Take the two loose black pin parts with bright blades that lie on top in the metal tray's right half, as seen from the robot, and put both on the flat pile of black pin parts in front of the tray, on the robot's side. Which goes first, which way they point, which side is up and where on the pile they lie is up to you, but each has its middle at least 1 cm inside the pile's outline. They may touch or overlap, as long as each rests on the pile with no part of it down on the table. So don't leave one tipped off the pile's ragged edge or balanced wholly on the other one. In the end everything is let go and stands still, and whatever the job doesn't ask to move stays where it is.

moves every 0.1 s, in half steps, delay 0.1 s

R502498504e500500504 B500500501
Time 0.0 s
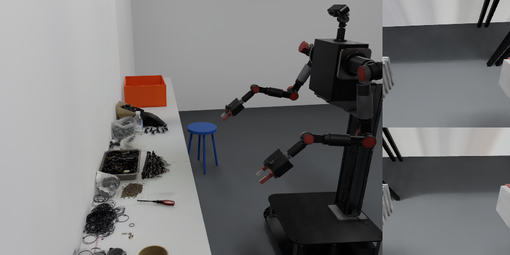C520 R552691807426567495492498600070e677653820 L580703610426566493493502600070e707655616 E500537

R504496524496506496500e495498512 L498494502
R509488545495510492500e490494523 L498494502
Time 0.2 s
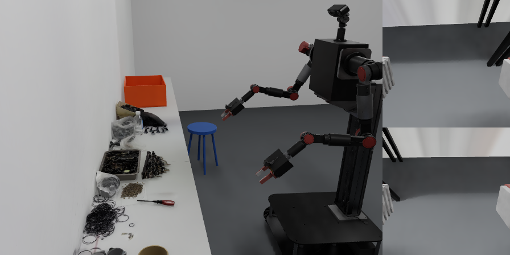C520 R552691807426567495493499600070e677652821 L580703610426566493493502600070e707655616 E500537

R516480561495514488500e487490535
R523470576493518485500e485488545
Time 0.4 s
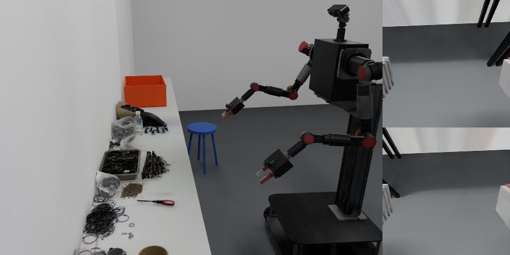C520 R554690812429570497496501600070e676652824 L580703610426566493493502600070e707655616 E500537

R530462584493522483500e482484551 L498498502
R540456591493526481500e482480557
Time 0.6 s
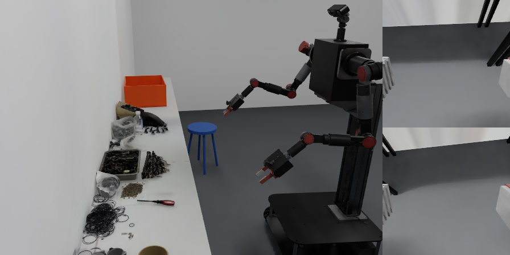C520 R557686819433574500503503600070e674650829 L580703610426566493493502600070e707655616 E500537

R547448594493526481500e482476561
R557442594493528481500e485472563
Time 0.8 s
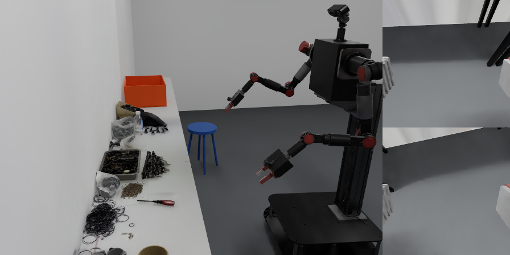C520 R561681828438579504513505599070e673648834 L580703610426566493493502600070e707655616 E500537

R566438591493532481500e485468563
R572438587495532482500e487466563
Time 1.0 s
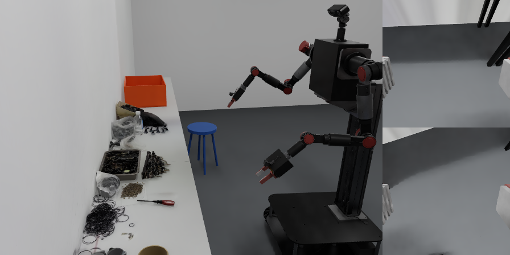C520 R568675838445583508524506597070e671645841 L580703610426566493493502600070e707655616 E500537

R576438582497530482500e490466559
R577440572499530484500e494466554
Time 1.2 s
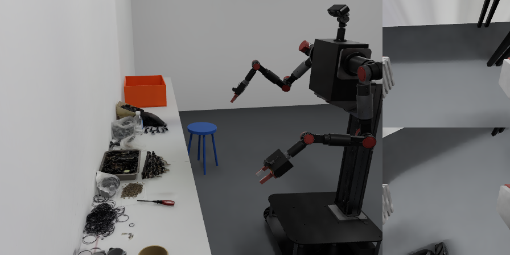C520 R576669846452587513535505594070e670642847 L580703610426566493493502600070e707655616 E500537

R576446564499528488500e497468548
R570452553501526488500e501470542
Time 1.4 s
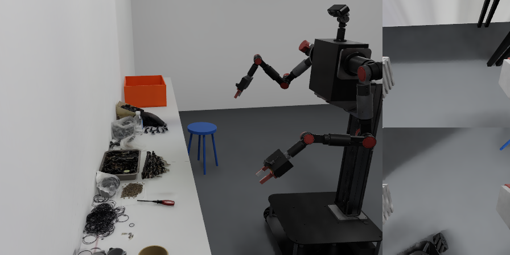C520 R584663853458589518545503589070e669639853 L580703610426566493493502600070e707655616 E500537

R559460542501522490500e498474534
R544470531500516494500e500482524
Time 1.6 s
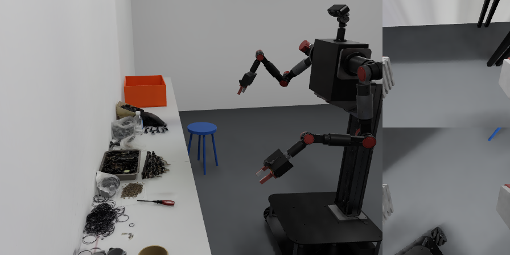C520 R591658858463591521553501585070e669636857 L580703610426566493493502600070e707655616 E500537

R527484520500510496500e501488514
R509494509e500494506
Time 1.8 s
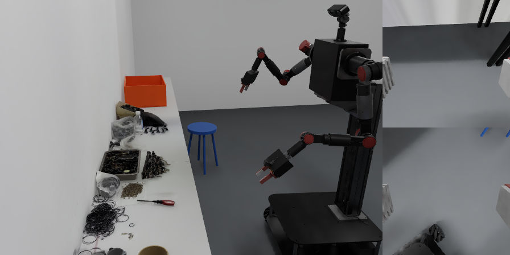C520 R595655861466591524557500582070e669634859 L580703610426566493493502600070e707655616 E500537

R502498504
hold
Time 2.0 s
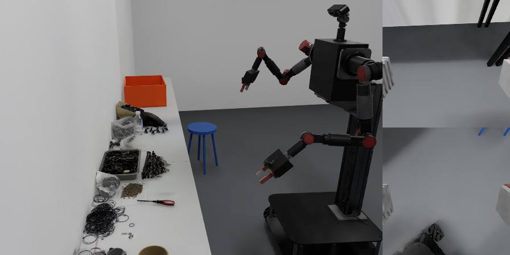C520 R595655861467591524557499582070e669634859 L580703610426566493493502600070e707655616 E500537

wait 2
B505501504
B510502509
B515502512
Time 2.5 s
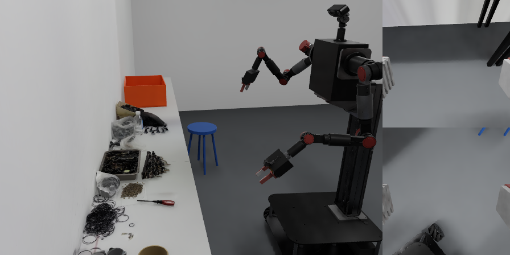C520 R595655861467591524557499582070e668634859 L580703610426566493493502600070e707655616 E500537

B518503514
B519503514
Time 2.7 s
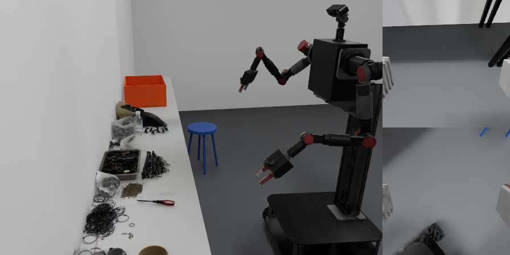C520 R591655859467591524556499583070e665634858 L580703608426566492492502600070e707655616 E500537

B519503515
B519504515
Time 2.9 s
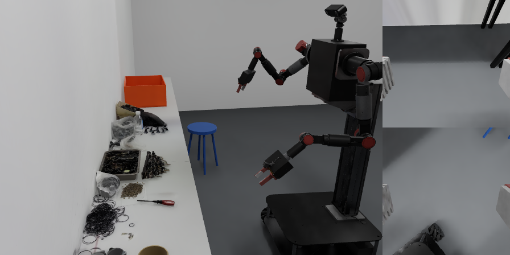C520 R587655857466591523555499583070e660634857 L579703606426566491490502599070e706655615 E500537

B519504515
B519504515
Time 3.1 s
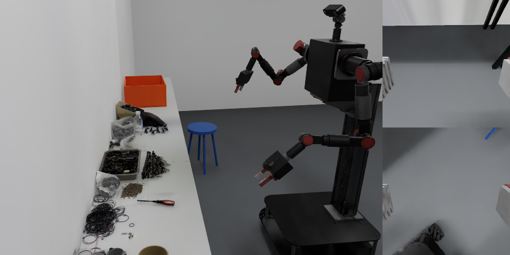C520 R582655855466591523554499584070e656634856 L578703603426566490489502599070e705655614 E500537

B519503515
B519503515
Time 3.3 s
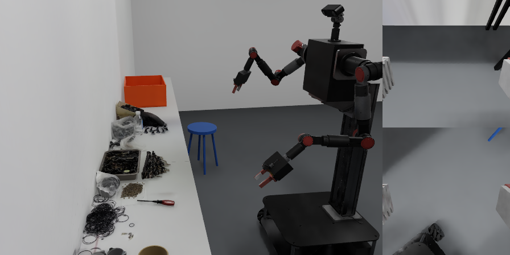C520 R578655852466591522553499585070e651634854 L577703601426566489487502599070e704655614 E500537

B519503515
B519503515
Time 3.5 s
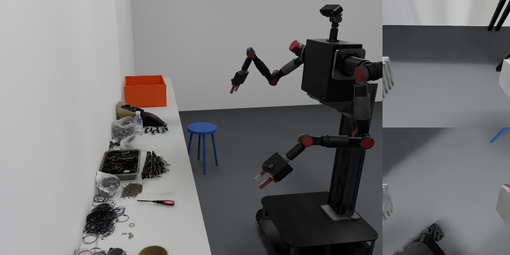C520 R574655850465591522552499586070e647634853 L577703598426566488486502599070e703655613 E500537

B519504515
B519504515
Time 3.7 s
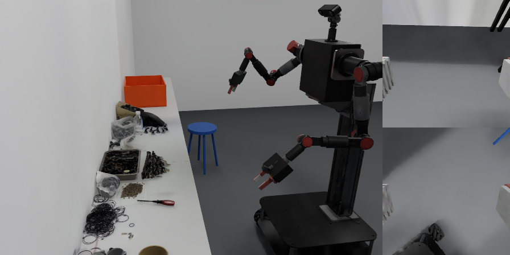C520 R569655847465591521550499586070e643634851 L576703596426566487484502599070e702655612 E500537

B519504515
B519503515
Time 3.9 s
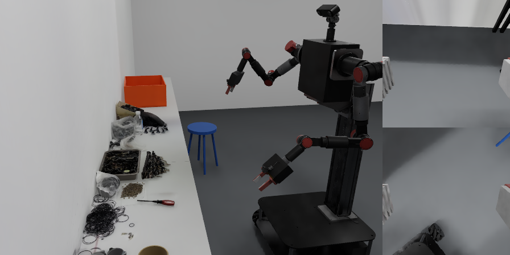C520 R565655844465591521549499587070e638634850 L575703593427566486483502598070e701655612 E500537

B519503515
B519503515
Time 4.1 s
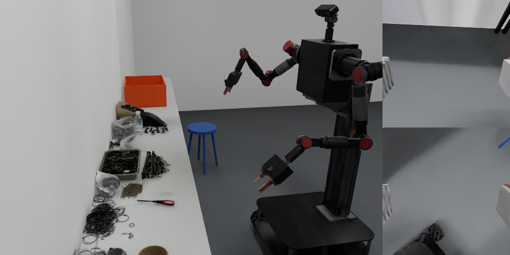C520 R561655842465591520548499588070e634634848 L575703590427566485481502598070e700655611 E500537

B519503515
B519503515
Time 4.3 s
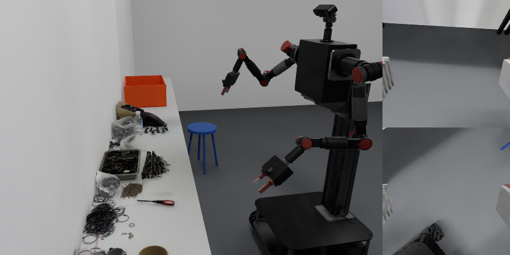C520 R556655839464591519546499589070e629634847 L574703588427566483480502598070e699655610 E500537

B519503515
B519503515
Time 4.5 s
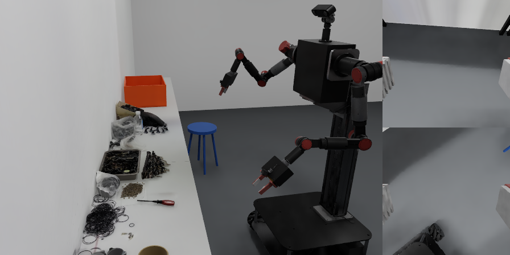C520 R552655836464591519545499589070e625634845 L574703586427566482479502598070e698655610 E500537

B519504515
B519504515
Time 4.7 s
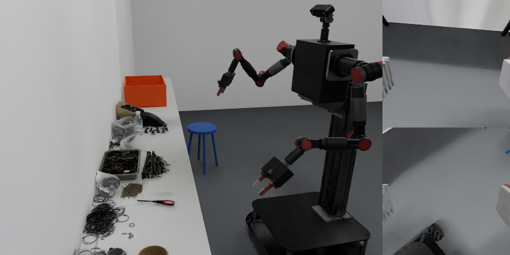C520 R548655833464591518544499590070e621634843 L573703583428566481477502597070e698655609 E500537

B519504515
B519503515
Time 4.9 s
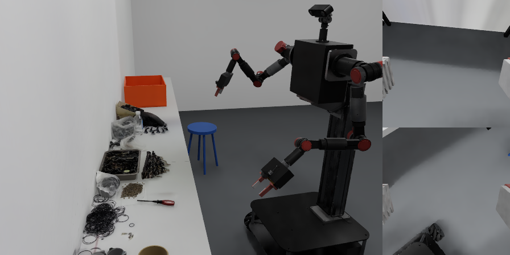C520 R544655830463591518543499591070e616634841 L573703580428566480476502597070e697655608 E500537

B519503515
B519503515
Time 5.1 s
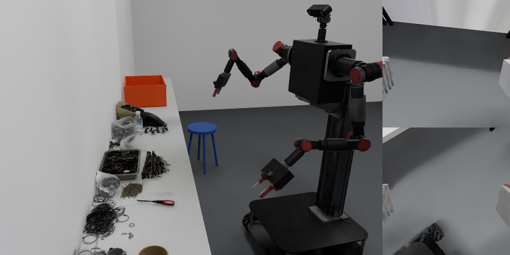C520 R540655827463591517541499591070e612634839 L572703578428566479474502597070e696655607 E500537

B519503515
B519503515
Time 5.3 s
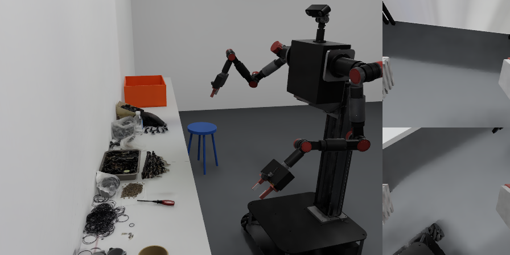C520 R536655824463591517540499592070e608634837 L572703575429566478473502596070e695655607 E500537

B519503515
B519503515
